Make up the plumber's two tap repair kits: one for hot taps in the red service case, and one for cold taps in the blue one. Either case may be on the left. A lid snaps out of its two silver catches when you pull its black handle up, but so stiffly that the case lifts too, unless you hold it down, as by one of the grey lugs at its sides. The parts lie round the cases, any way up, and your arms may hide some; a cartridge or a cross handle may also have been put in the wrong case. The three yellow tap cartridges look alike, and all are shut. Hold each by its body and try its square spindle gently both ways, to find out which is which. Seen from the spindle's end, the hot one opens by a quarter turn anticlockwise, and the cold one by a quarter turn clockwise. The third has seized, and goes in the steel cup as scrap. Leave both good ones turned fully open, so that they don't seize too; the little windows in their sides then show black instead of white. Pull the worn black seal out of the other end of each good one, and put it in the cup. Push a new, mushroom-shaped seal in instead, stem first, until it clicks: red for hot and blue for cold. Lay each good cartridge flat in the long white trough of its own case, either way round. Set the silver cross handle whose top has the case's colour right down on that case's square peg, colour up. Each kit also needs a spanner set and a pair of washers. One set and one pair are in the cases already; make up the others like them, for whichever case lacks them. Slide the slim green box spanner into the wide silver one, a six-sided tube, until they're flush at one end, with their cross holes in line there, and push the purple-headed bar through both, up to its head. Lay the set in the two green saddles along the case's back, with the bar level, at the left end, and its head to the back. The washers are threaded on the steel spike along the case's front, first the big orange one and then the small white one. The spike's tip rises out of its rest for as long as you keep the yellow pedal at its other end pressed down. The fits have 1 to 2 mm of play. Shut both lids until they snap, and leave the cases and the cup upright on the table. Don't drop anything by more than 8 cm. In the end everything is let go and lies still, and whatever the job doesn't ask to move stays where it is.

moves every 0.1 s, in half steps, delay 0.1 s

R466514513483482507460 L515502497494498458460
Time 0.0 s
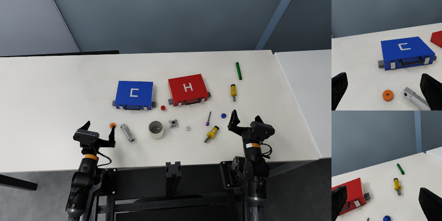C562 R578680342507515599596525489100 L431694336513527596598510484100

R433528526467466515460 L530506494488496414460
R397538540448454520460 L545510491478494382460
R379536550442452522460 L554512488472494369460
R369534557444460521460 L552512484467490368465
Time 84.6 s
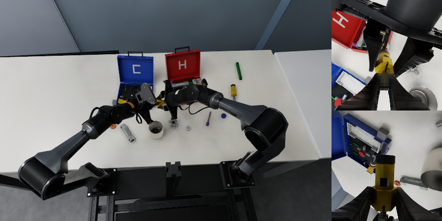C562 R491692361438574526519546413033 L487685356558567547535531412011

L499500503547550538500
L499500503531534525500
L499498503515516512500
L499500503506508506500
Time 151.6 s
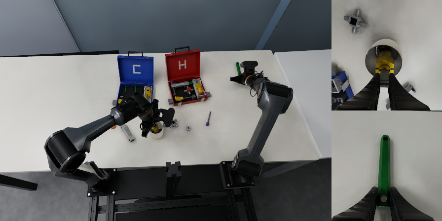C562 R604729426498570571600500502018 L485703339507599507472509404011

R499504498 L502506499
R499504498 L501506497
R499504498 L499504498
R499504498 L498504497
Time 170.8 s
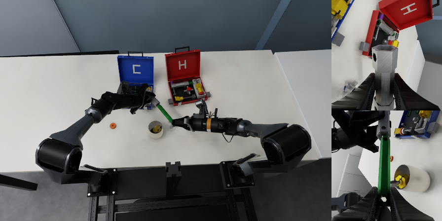C562 R506691338408533520537589527018 L484693370568554549543416532024

R498496501
R498496501
R498496501
R498496501
R498496501
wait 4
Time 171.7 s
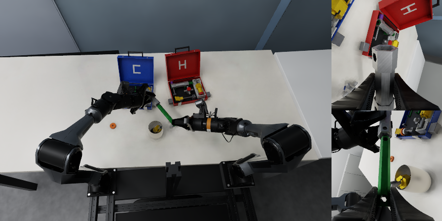C562 R506691338407532520537589528018 L484693370568554549543416532024

hold
R497502499503502501490
R493504500504504499490
R493504504504504499490
R494508509
R499514510499504496490
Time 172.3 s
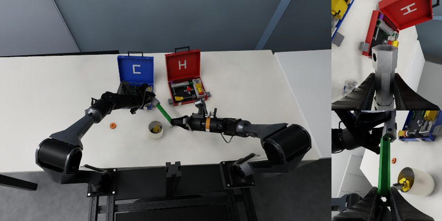C562 R505690338407530522535588531018 L484693370568554549543416532024

R502516511498504494490
R501518509498504494490
R499520506497504495490
R498516504497504495490
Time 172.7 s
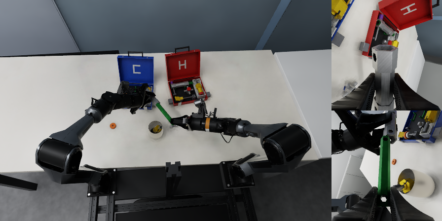C562 R505690338407530522535588531018 L484693370568554550543416532024

R498512504497504495490
R499510506497504495490
R503506508497504495490
R505506511
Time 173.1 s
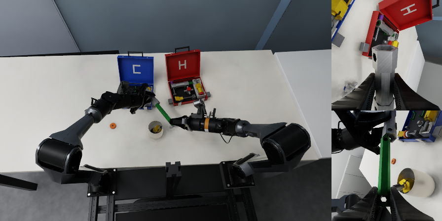C562 R504690338407530522536588530018 L484693370568554550543416532024

R508506512
R508510512
R508514512
R503516508
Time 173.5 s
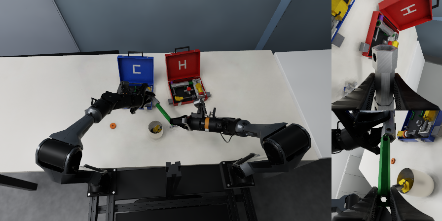C562 R504690338408531522537588530018 L484693370568554550543416532024

R501516504
R497512507
R496506508
R497506509
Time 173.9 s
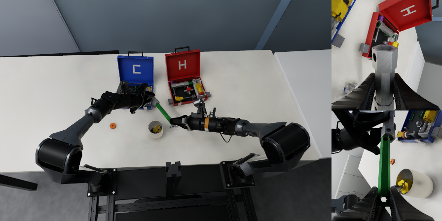C562 R504690339408531522537588531018 L484693370568554550543416532024

R499508510
R499508510
R499508510
R499508510
R499508510
R500508507
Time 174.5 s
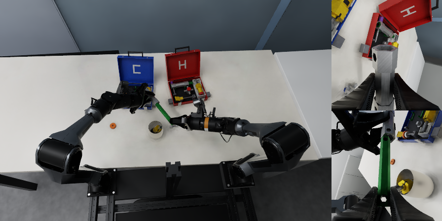C562 R504690339408531522537588530018 L483693371567554551543416532024

R502508506 L504500495
R502506506 L504500495
R502504506 L504500495
R503504505 L504500495
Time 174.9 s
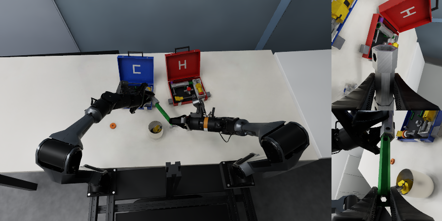C562 R503691339408532522537588530018 L483693371567554551543416532024

R502504503 L504500495
R502504503 L504500495
R502502503 L504500495
R502502503 L504500495
R502502503 L504500495
L502500496
L502500496
L504500495
R507500500 L502500496
R515498497 L502500496
R514500500 L502500496
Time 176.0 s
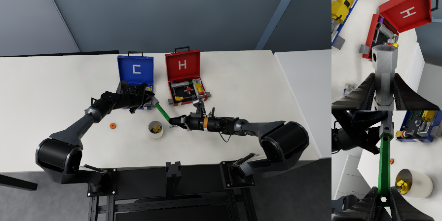C562 R504691339408532522538588530018 L483693371567554551543416532024

R513500501
R507504496 L493500507
R504506492 L483500518504492502490
R502504492 L483500518504492502490
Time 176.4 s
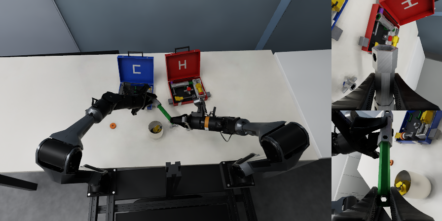C562 R505691340408532523538588530018 L486693368570554547543416533024

R501502490 L484500516504494502490
R501498490 L487500513504494502490
R502496492 L491500511
R506498494 L490500509
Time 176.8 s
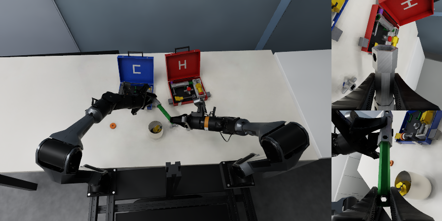C562 R504691340408532523538588529018 L486693369570554547543416532024

R508498494 L491500508
R510502493 L493502504
R510506493 L495502503
R506508491
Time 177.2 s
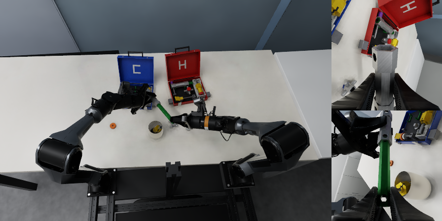C562 R505691341408532523538588529018 L485692370569553549542415532024

R502510489
R500506493
R498502494
R500500493
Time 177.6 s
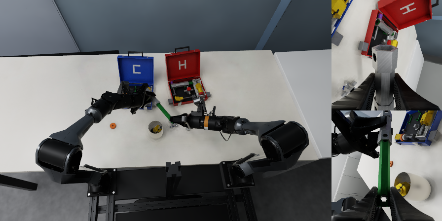C562 R504691341408532523538588530018 L484692370569553549542415532024

R500502493
R502502492
R502502492
R502502492
R502502492
R500502493
R500502493
R501502494
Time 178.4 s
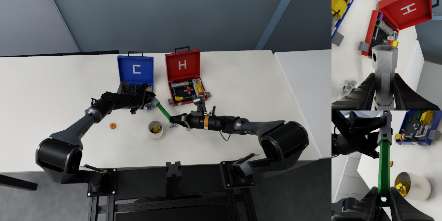C562 R504691341408532523538588529018 L484693370568554549543416532024

R501502494
R501500494
R501500494
R501500494
R502500496
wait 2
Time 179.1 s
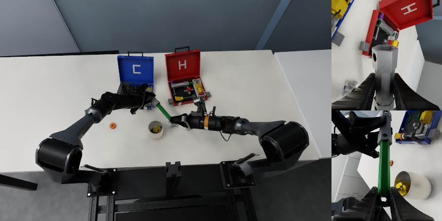C562 R504691340408532523538588529018 L484693370568554549543416533024

hold
R503500493
R507500488
R510500486
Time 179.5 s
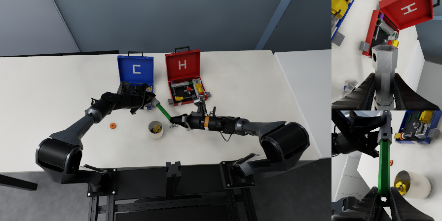C562 R505691340408532523538588529018 L484693370568554549543416533024

R512500485
R508498490
R500494493
R496492493
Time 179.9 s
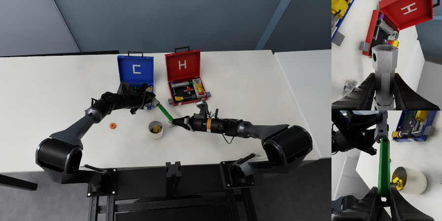C562 R507692338409534524539588527018 L484693370568554549543416532024

R494492494504496502490
R494492494504496502490
R494492494504496502490
R494492494504496502490
R495494496
R496494498
R496494498
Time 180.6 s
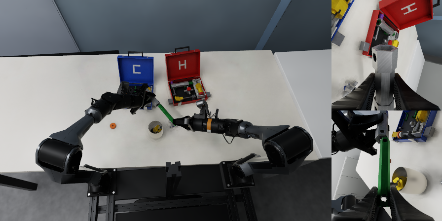C562 R507692338409533524540587528018 L484693370568554549543416532024

R496496498
R497496499
hold
hold
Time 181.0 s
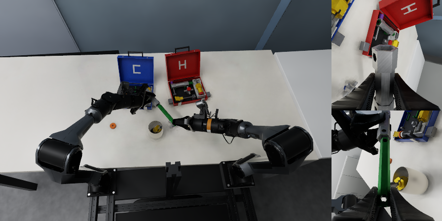C562 R507691338408532523539587529018 L484693370568554549543416533024

hold
hold
R493500500500502500490
R487500499500506500490
R486502504
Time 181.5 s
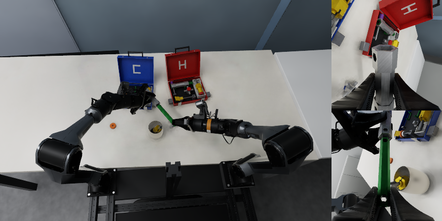C562 R505691337408532523537588530018 L484693370568554549543416533024

R493504514499508498490
R500506517499506498490
R502508518
R502512513
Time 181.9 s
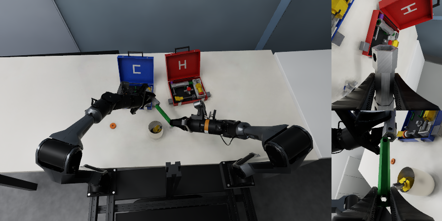C562 R504690337408531524537588530018 L484693370568554549543416533024

R501512512
R499506510
R497500507
R497498507
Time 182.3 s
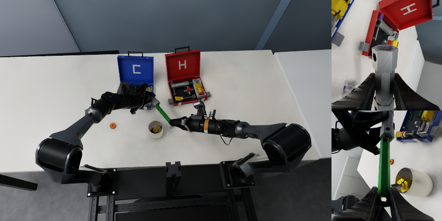C562 R504691338408531524538587530018 L484693370568554550543416533024

R499496510
R504496514
R508498516
R507502514
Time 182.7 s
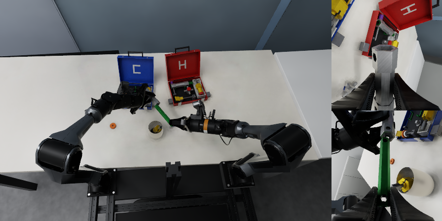C562 R504691337408532524538588529018 L484693370568554550543416533024

R507506514
R502506511
R500508507
R497504509
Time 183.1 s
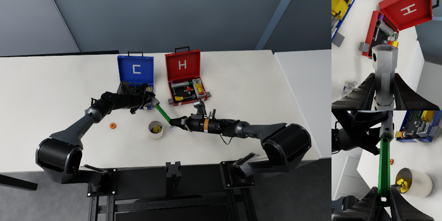C562 R504691338408532524538587530018 L484693370568554550543416533024

R496500512
R496500512
R499500513
R499502513
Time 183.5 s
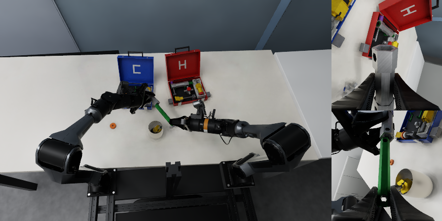C562 R504691338408532524538587530018 L484693370568554550543416533024

R499502513
R499502513
R499502513
R501502512 L503500498
R501502509 L504500495
R502502506 L504500495
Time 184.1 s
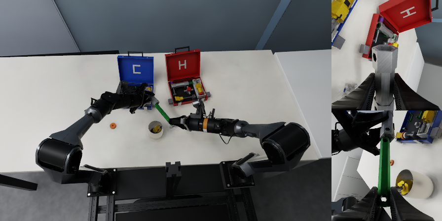C562 R503691339408532524538588530018 L483693371567554551543416533024

R501502504 L506500494
R501502504 L506500494
R502502503 L506500494
R502502503 L506500494
R502502503 L506500494
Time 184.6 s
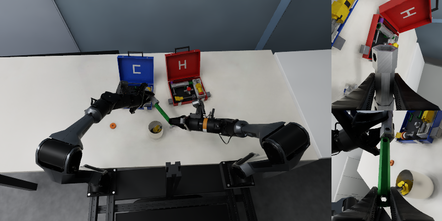C562 R503691339408532524538588530018 L483693371567554551543416533024

R502502503 L506500494
R502502503 L505500497
R502502503 L504500495
R502502503 L504500495
R502502503 L505500497
R511500502 L505500497
R518500502 L505500497
R518502502 L504500495
R513500501 L502500496
R505500497
